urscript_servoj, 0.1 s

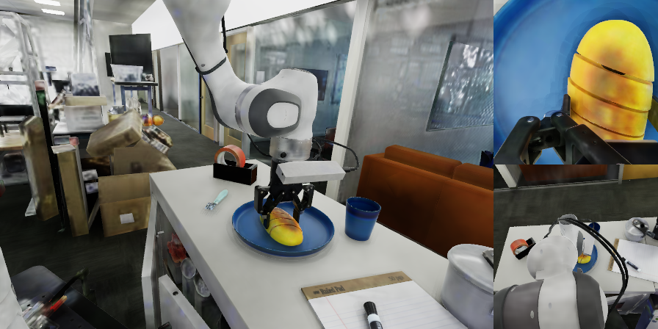R joints -16 16 -8 -129 4 144 -76, 490 -219 19, -1 1 -100, -74 67 1, 74. Camera -36 -402 349, 83 45 -32, 49 -87 5
servoj([-0.2745, 0.2777, -0.1427, -2.2582, 0.0690, 2.5193, -1.3263])
rq_move(42)

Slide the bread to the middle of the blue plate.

servoj([-0.2731, 0.2935, -0.1377, -2.2572, 0.0763, 2.5453, -1.3260])
rq_move(0)
